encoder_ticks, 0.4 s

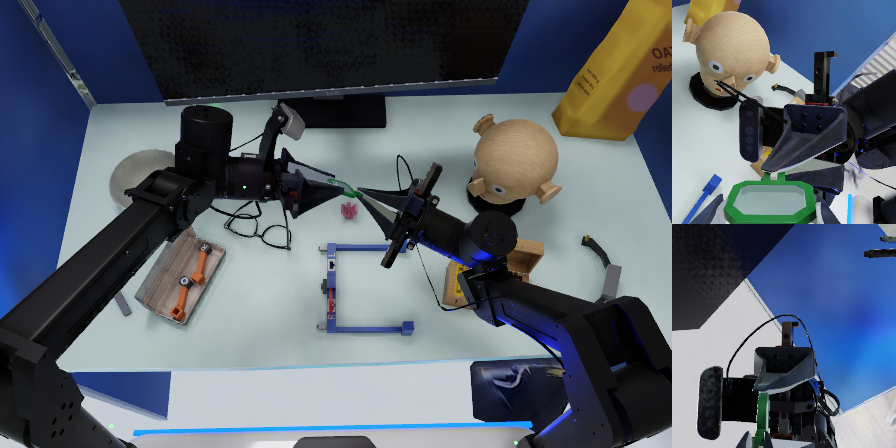R joints 19 98 40 71 -45 145, 367 -53 247, 44 89 15, -59 41 -70, 7. L joints -21 99 82 -14 56 -6, 370 -6 272, 12 -95 -29, -80 -26 53, 45. Camera -4 -5 864, 46 -1 -89, -2 -100 0
2262,3166,2502,2859,1535,3693,7,1805,3177,2980,1888,2686,1979,45

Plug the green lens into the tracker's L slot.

2262,3162,2503,2851,1535,3694,20,1805,3174,2976,1889,2686,1979,0
